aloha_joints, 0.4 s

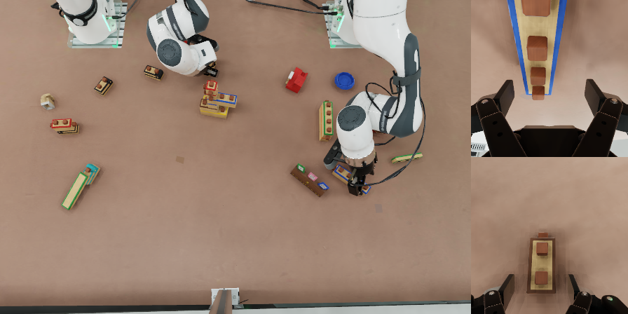R joints 42 23 14 -133 40 144 -134, 191 -70 24, -45 21 -87, 43 90 0, 66. L joints -45 40 36 -116 18 158 91, 642 469 35, 28 42 -86, -81 58 2, 80. Camera 885 16 1050, -32 2 -95, 1 100 2
[-0.791, 0.701, 0.623, -2.031, 0.314, 2.763, 1.582, 0.91, 0.742, 0.394, 0.253, -2.321, 0.699, 2.517, -2.342, 0.74]

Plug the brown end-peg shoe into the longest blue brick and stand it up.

[-0.751, 0.741, 0.593, -1.988, 0.302, 2.791, 1.587, 0.90, 0.742, 0.394, 0.253, -2.321, 0.699, 2.517, -2.343, 0.74]
